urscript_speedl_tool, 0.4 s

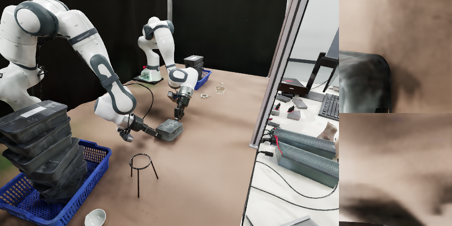R -69 599 787, 74 63 23, -48 26 84, 88. L 40 608 906, -31 74 -60, 36 68 64, 0. Camera 630, 0 51 86, 100 0 0

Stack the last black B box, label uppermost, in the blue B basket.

speedl(in_tool([-0.031, -0.002, -0.003, 0.06, 0.04, -0.61]), a=5) # right
rq_move(0) # right
speedl(in_tool([-0.001, 0.005, -0.005, 0.00, 0.00, 0.00]), a=5) # left
rq_move(254) # left
